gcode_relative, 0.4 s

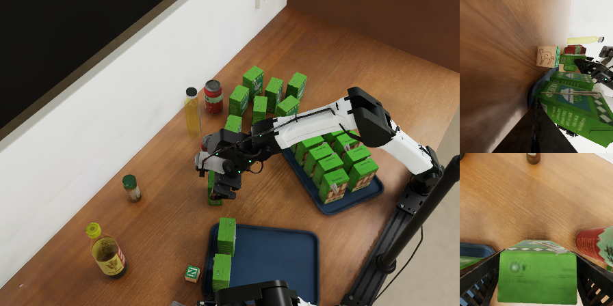R 472 96 74, 43 27 -86, 54 -84 1, 91. L 300 339 19, 46 -76 -46, 23 -40 89, 0. Camera 78 580 1101, 33 -47 -82, -82 -58 0

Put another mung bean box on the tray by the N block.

T1 G91 G1 X0.3 Y0.2 Z0.6 A0.2 B-0.5 C-0.5 S49.5
